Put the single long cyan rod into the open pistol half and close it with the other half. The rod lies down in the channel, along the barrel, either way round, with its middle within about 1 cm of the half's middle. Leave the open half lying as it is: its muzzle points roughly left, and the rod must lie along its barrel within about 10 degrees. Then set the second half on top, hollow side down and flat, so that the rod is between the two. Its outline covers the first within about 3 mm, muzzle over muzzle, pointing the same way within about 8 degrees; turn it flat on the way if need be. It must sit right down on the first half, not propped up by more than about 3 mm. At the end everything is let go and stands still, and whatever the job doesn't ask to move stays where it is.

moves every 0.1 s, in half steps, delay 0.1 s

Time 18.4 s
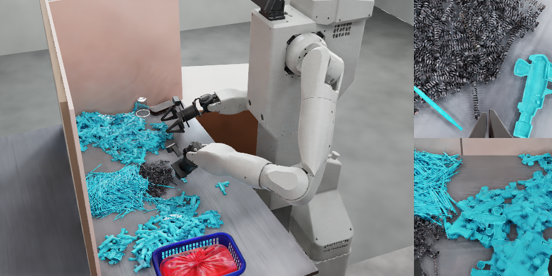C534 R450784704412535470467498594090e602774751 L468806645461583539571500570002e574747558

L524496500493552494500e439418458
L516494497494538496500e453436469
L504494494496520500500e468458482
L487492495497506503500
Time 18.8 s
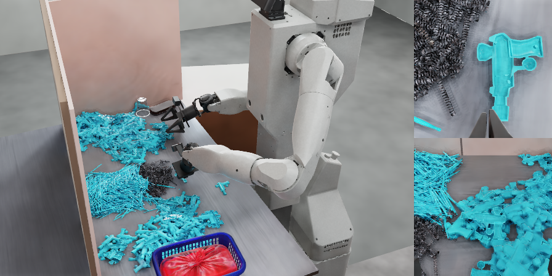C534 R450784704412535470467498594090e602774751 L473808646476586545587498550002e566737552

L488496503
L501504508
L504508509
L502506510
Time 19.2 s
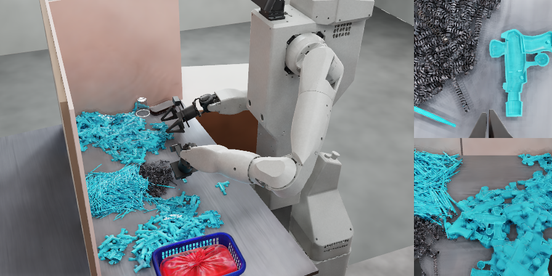C534 R450784704412535470467498594090e602774751 L471808645475586544587500550002e564735551

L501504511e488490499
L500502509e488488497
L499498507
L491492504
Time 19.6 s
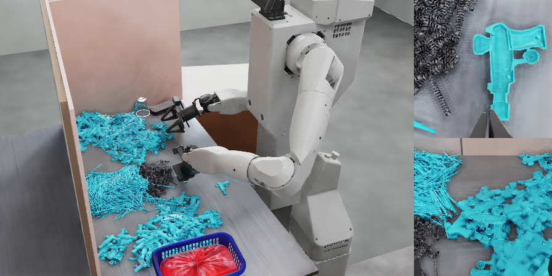C534 R450784704412535470467498594090e602774751 L473811646477587544587498549002e563735551

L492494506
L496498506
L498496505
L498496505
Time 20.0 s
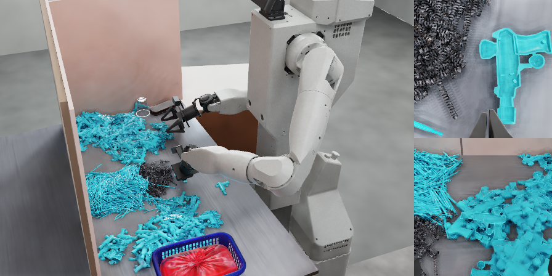C534 R450784704412535470467498594090e602774751 L472811646476586544587499549002e562734552

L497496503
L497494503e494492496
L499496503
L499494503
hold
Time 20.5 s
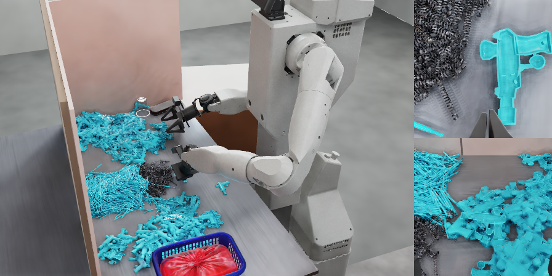C534 R450784704412535470467498594090e602774751 L472811646476586544587499549002e562734552

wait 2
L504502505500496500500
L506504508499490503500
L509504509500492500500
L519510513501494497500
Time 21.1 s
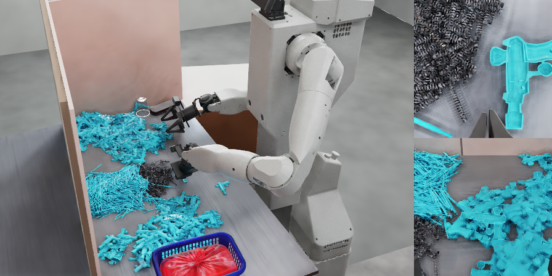C534 R450784704412535470467498594090e602774751 L470809647471586543585502553002e562735552

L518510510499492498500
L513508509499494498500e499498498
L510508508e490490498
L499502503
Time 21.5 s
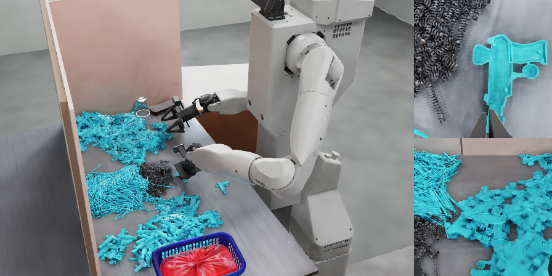C534 R450784704412535470467498594090e602774751 L474812649472586542583500556002e564737553

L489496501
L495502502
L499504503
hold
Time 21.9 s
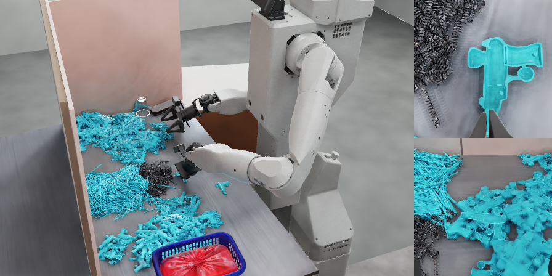C534 R450784704412535470467498594090e602774751 L474812650471586542583500556002e563736552

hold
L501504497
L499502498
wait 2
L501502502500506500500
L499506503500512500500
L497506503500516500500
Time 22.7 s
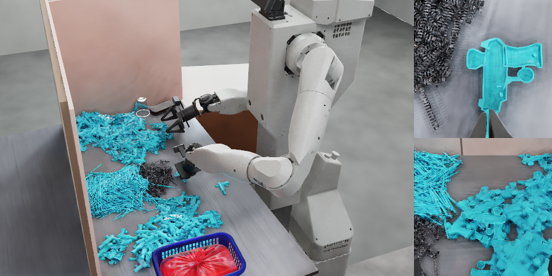C534 R450784704412535470467498594090e602774751 L474813650473586543584500554002e562735553

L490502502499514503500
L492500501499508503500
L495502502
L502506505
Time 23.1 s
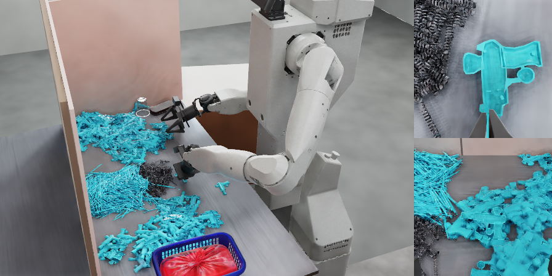C534 R450784704412535470467498594090e602774751 L473813651475586544588501548002e559734553

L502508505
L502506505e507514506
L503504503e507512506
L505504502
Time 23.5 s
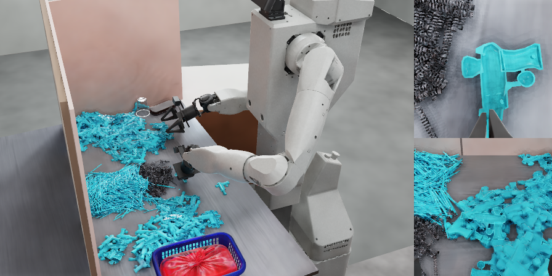C534 R450784704412535470467498594090e602774751 L473814651475586545588501547002e559735553

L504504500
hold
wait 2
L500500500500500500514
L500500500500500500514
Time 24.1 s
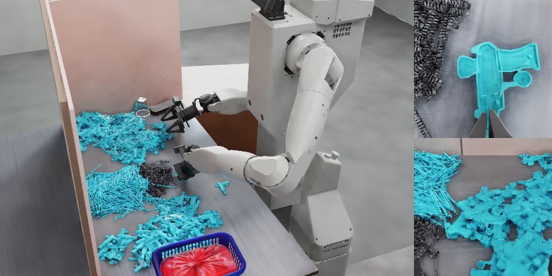C534 R450784704412535470467498594090e602774751 L473815652475586545588501547004e560735554

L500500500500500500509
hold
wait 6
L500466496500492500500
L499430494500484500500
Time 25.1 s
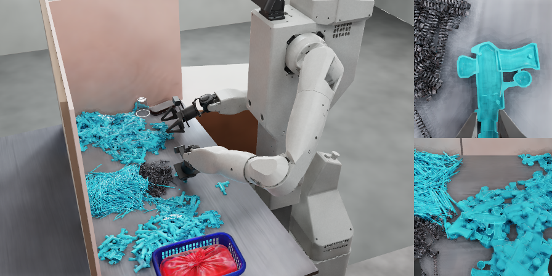C534 R450784704412535470467498594090e602774751 L473814651475586544588501548015e560736553

L498438495503472503500
L498476486503464503500
L511512486504462498500e539528504
L527524492504464494500e536526506
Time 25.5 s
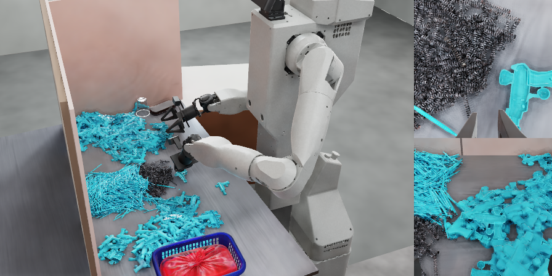C534 R450784704412535470467498594090e602774751 L468803648462584538575504566015e565738553

L512506492504464498500
L497494488503462501500
L502500490503462501500e524524513
L514508496504464498500e516520510
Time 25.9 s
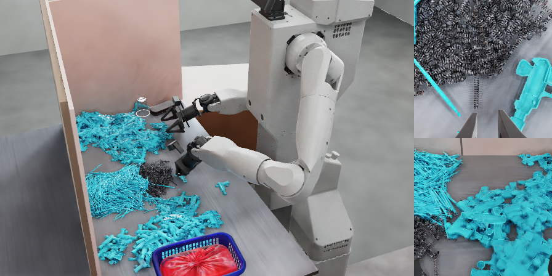C534 R450784704412535470467498594090e602774751 L469804644453584526554504584015e572744555

L511504499504464498500
L497494493503462503500
L498498496505462502500e512526521
L506504499504462500500e509522520
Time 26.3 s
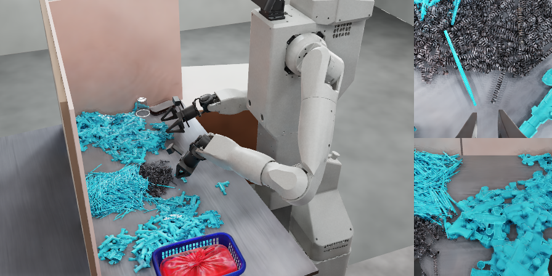C534 R450784704412535470467498594090e602774751 L468804640446583513529503596015e575748558

L505500496503464501500
L498496496503464503500
L501498502504478500500
L503502503504478500500
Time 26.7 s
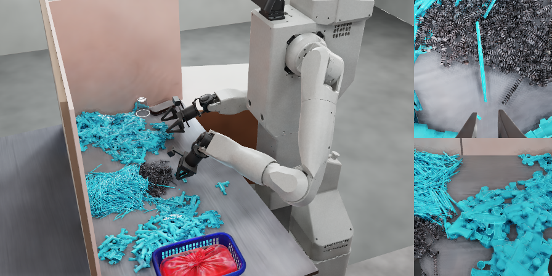C534 R450784704412535470467498594090e602774751 L468804638444583501504502600015e577753563

L493494514506488504500
L515514475501468497500e662674758
L516512501501480497500e639658742
L519516489499480494500e631638719
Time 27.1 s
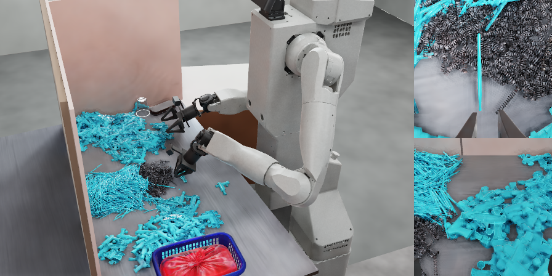C534 R450784704412535470467498594090e602774751 L466801640441581499497499600015e581761570

L529526482500480491500e617612689
L531530477500482491500e600588657
L531528477500484491500e582564623
L529526482500488491500e561544591
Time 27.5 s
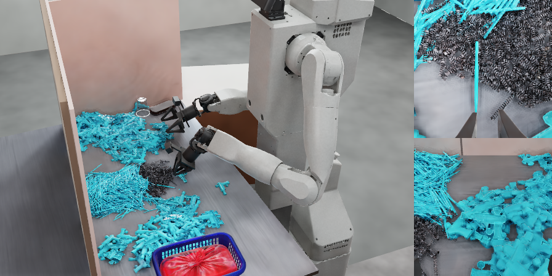C534 R450784704412535470467498594090e602774751 L465801639441581496493500600015e589772586

L523522494501492493500e539526557
L516514510
L504504514
L499496498
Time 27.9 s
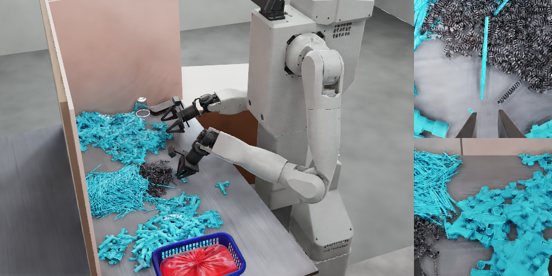C534 R450784704412535470467498594090e602774751 L469804639444583494489499599015e596777597

L498496496
hold
hold
L488514497499502512507
L478524495498506521507
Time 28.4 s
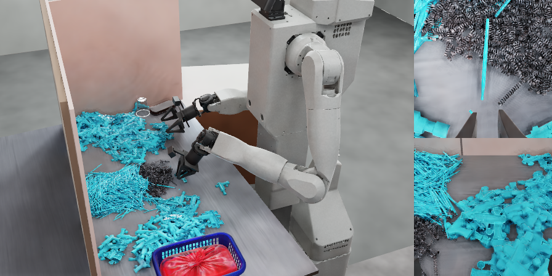C534 R450784704412535470467498594090e602774751 L468804639443582495489498599016e596777597

L479530483494506520500
L488520479494502511500
L490514487497500508500
L489514496501500506500
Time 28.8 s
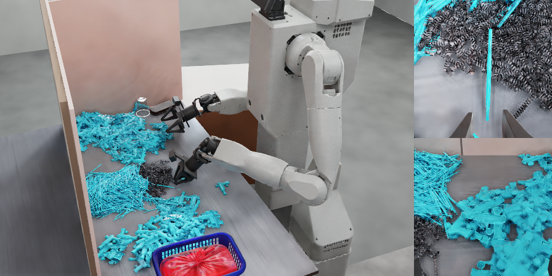C534 R450784704412535470467498594090e602774751 L465809637434575495492500600021e597774590

L490514498501502506500
L492516497498502505500
L494514496
L491514495498500505500
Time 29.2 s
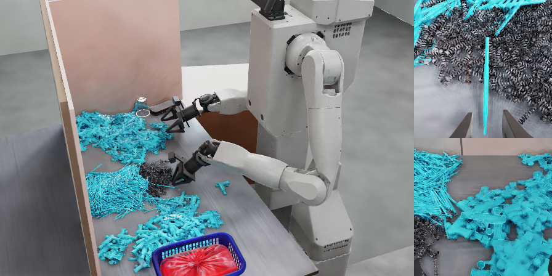C534 R450784704412535470467498594090e602774751 L463811638431572496493499600021e597774589

L492512497
L497510497
L498504496
hold
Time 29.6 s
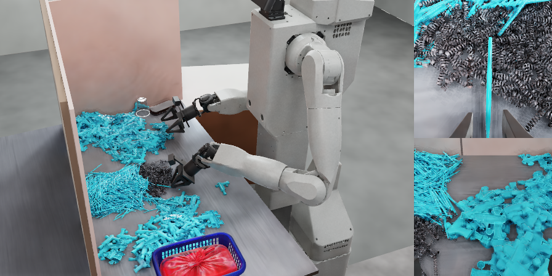C534 R450784704412535470467498594090e602774751 L462813637429571495493499600021e597774589

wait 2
L500506500501502502500
L502510499
L504514498
L501514497
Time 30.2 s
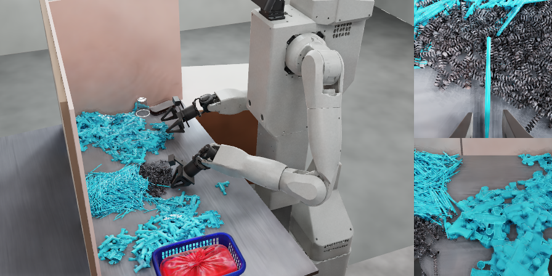C534 R450784704412535470467498594090e602774751 L462814637429570496494499600021e597773588

L501512502
L501510502
L501506502e508506512
L501506502e508506514
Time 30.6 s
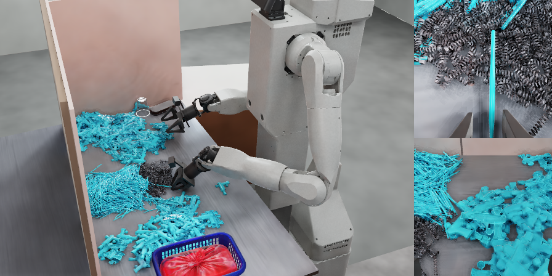C534 R450784704412535470467498594090e602774751 L462816636429570496494499600021e597773588

L503506503
L505508506
L502508505
L502508504
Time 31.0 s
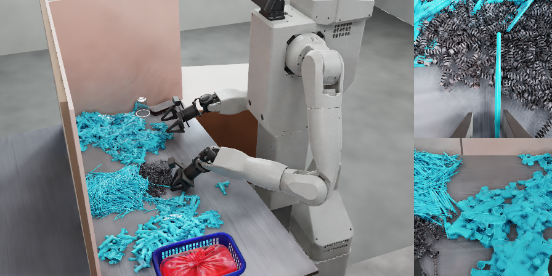C534 R450784704412535470467498594090e602774751 L462816636428569495493500600021e598774589

L502510504
L503512503
L503514503
L500500500500500500500
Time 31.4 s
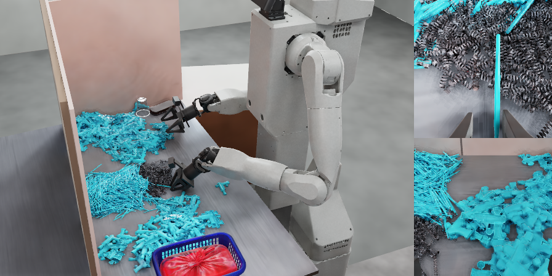C534 R450784704412535470467498594090e602774751 L461816636427569495493500600021e598774589

L500500500
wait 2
L505502506
L507502510
L504500509500500500495
L504502509502500499495
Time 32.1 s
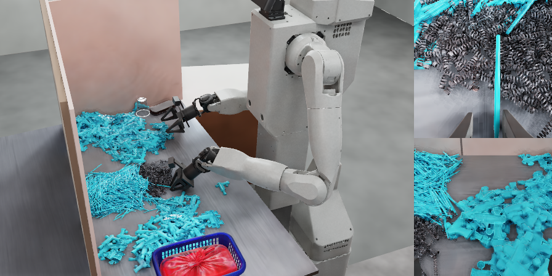C534 R450784704412535470467498594090e602774751 L461816636427569495493500600020e598774589

L504502509502502499492
L503502507502502499494
L503502507502500499495
L502502505502500499495
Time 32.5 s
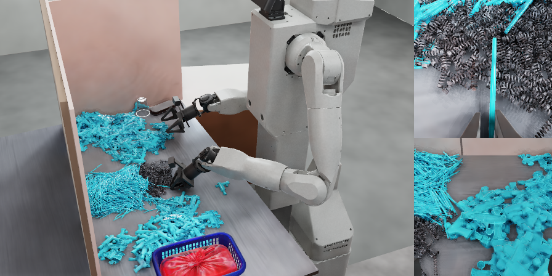C534 R450784704412535470467498594090e602774751 L461816636427568495493500600009e598774590

L502502505502500499495
L502502505
L502502504
hold
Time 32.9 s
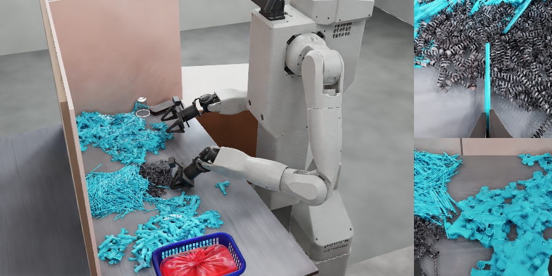C534 R450784704412535470467498594090e602774751 L462816636427568495493500600002e598774590

hold
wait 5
L501486502498504501500
L502472504499508503500
L502452505498516505500
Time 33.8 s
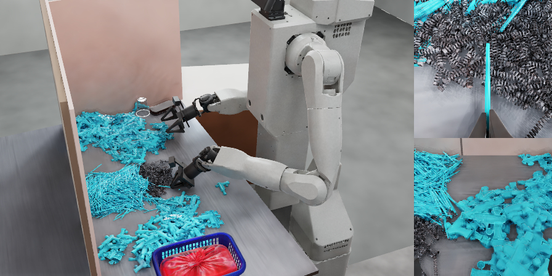C534 R450784704412535470467498594090e602774751 L462815638428569497495499600002e598774589

L498436496496516511500
L498450490493524503500
L498472490489532494500
L498484490487534491500
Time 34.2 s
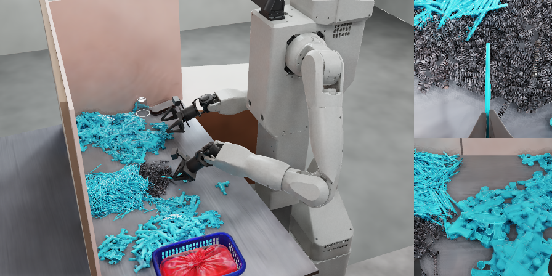C534 R450784704412535470467498594090e602774751 L465808642428569509511499599002e597770582

L494484487488534492500
L492482486488534492500e445442422
L491482484488534492500e438434421
L490480483488536492500e432430423
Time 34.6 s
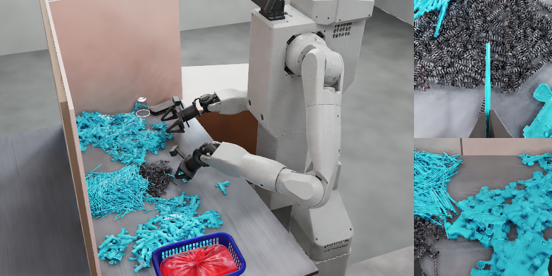C534 R450784704412535470467498594090e602774751 L467808644438576522536502593002e590762571

L487478482487538491500e428426429
L489480481485540491500e426424435
L489480485485542491500e422420441
L489480485484544490500e418416445
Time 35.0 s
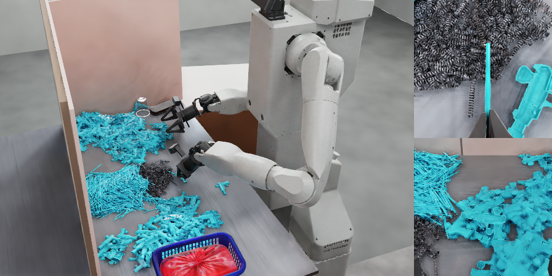C534 R450784704412535470467498594090e602774751 L469807646451581532556502583002e579752561

L489480485486544489500e411410450
L487478486486548489500e407404455
L487478486483550488500e403400461
L497484493484548490500e409408469
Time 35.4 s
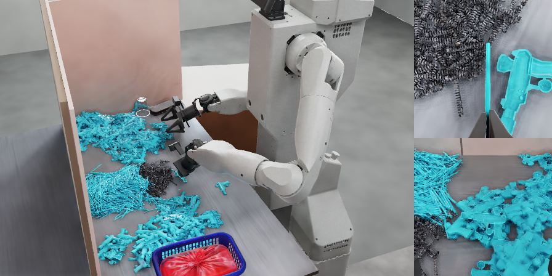C534 R450784704412535470467498594090e602774751 L470807647465586538573500568002e569742555

L504488498487542491500e421420477
L506490499488536492500e433434484
L498488501490524498500e452452491
L485488500495510504500
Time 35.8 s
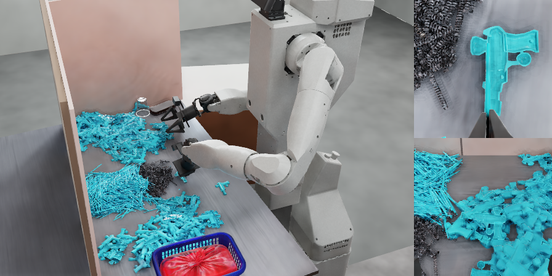C534 R450784704412535470467498594090e602774751 L475808647480590538586497551003e559732551

L480492500499502507500
L491506500
L494510501
L493506503
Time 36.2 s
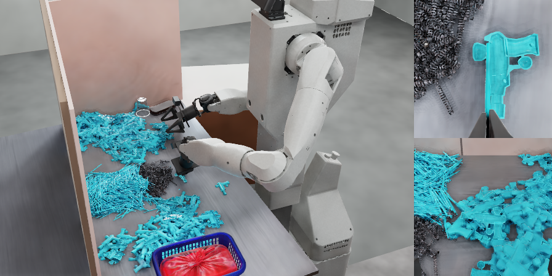C534 R450784704412535470467498594090e602774751 L473807648480590538587498549003e556730551

L492504501
L491502500
L491504500
L491502500
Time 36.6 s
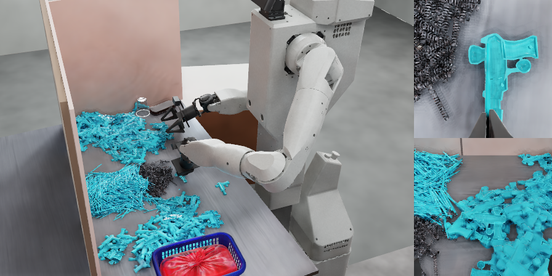C534 R450784704412535470467498594090e602774751 L473809649480590538587498549003e556731552

L492502501
L491500500
L490500498
L492500497
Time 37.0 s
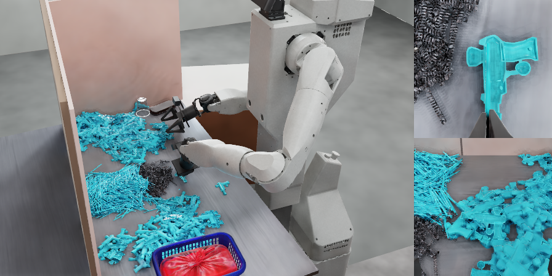C534 R450784704412535470467498594090e602774751 L473809650480590538587498549003e556731553

L492498497
L492498497
L492496497
L494496496
L495498498
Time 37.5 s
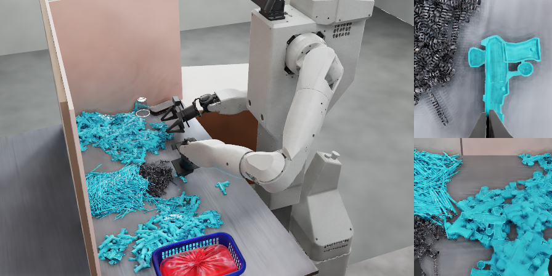C534 R450784704412535470467498594090e602774751 L473810649480590538587499549003e556731553

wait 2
L498504501
L497508503
L499510507
L500512509
L502512510
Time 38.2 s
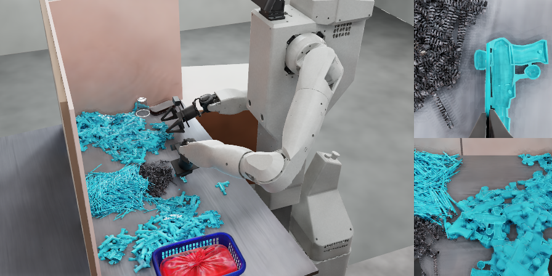C534 R450784704412535470467498594090e602774751 L472810650479590537587500549003e555732553

L504514509
L503508507
L502506505
L502502504
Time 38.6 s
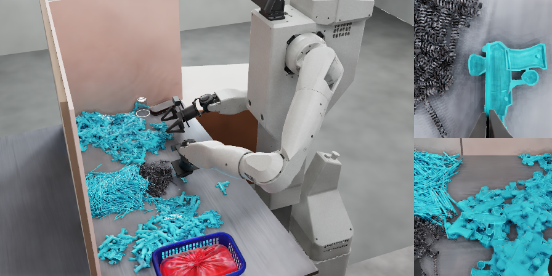C534 R450784704412535470467498594090e602774751 L472812651479590538587500549003e555733554

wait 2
L505504502
L508508503
L507510506
L505510506
L503508507
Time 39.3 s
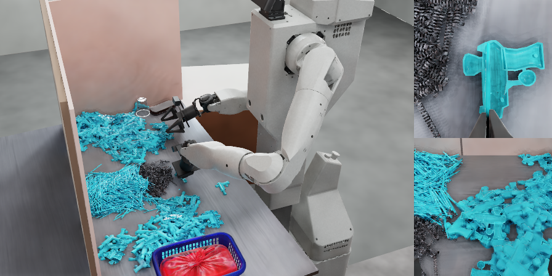C534 R450784704412535470467498594090e602774751 L473814651479590538587500549003e555734555

L501508506
L502506504
hold
hold
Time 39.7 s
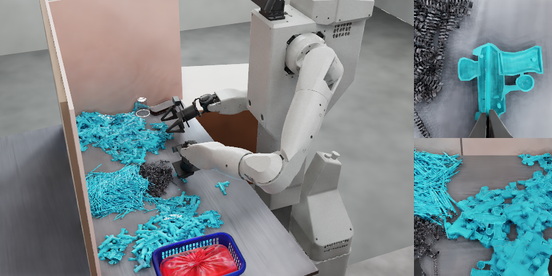C534 R450784704412535470467498594090e602774751 L473815652479590538587500549003e555735555

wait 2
L500500500500498500514
L500500500500498500514
L503500501500500500510
hold
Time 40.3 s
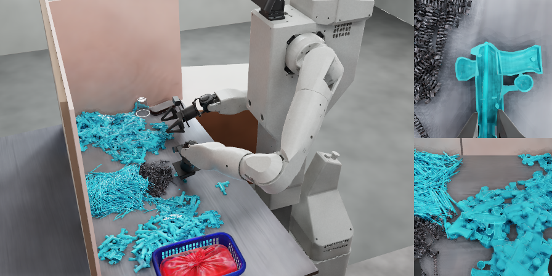C534 R450784704412535470467498594090e602774751 L473815652478590537587500549014e555735555

hold
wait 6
L521468493
L542438485500502500500
L564448475502508499519
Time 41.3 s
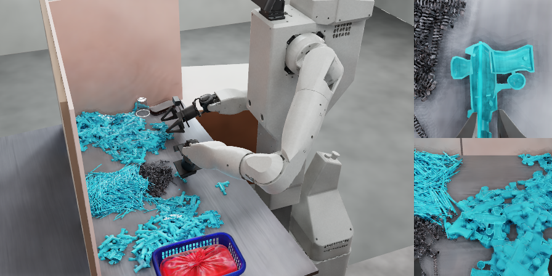C534 R450784704412535470467498594090e602774751 L476812653479590538587500549014e557734554

L566478461500508500519
L558496463498508501512
L565500468500508500500
L569496473502510499500
